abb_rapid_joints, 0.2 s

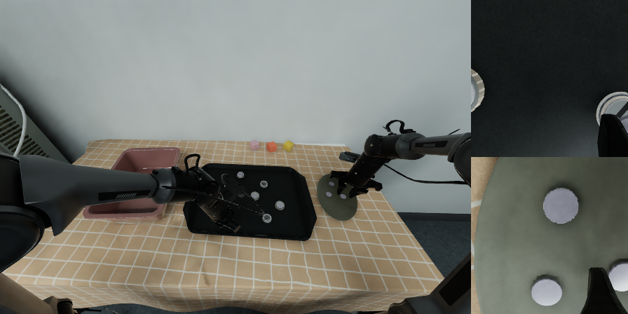R joints -13 111 -67 -1 47 12, 353 -383 28, 5 -3 -100, -40 -92 1, 32. L joints -43 103 -56 0 32 -1, 257 42 36, 18 -18 -97, -71 -70 0, 18. Camera -2 13 534, 73 -1 -68, -1 -100 0
T_ROB_R: MoveAbsJ [-13.2,110.9,-67.4,-0.8,46.7,11.8], vmax, fine, tool0;
T_ROB_R: g_MoveTo 32.2;
T_ROB_L: MoveAbsJ [-42.6,103.3,-56.5,0.3,32.5,-0.5], vmax, fine, tool0;
T_ROB_L: g_MoveTo 18.5;

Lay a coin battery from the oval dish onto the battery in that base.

T_ROB_R: MoveAbsJ [-13.4,111.9,-66.1,-0.6,44.7,11.5], vmax, fine, tool0;
T_ROB_R: g_MoveTo 31.2;
T_ROB_L: MoveAbsJ [-42.5,104.0,-56.7,-0.4,31.9,-0.1], vmax, fine, tool0;
T_ROB_L: g_MoveTo 12.3;
